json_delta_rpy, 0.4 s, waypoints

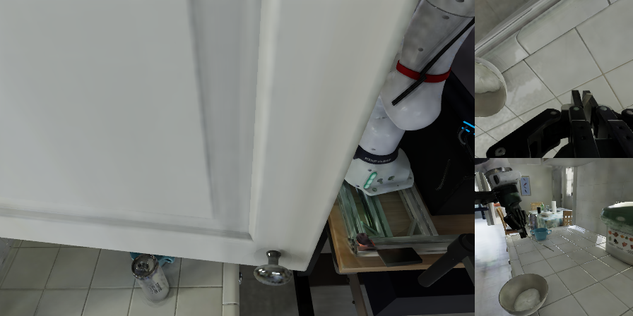R 456 -29 153, 20 -16 -97, 58 81 -2, 5. Camera 422 614 819, -3 -66 -75, -100 4 0

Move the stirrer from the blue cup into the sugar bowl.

{"arm": {"position": {"x": -51.0, "y": -58.4, "z": 1.4}, "rotation": {"roll": -0.5, "pitch": -1.6, "yaw": -14.6}, "grip": 0.00}}
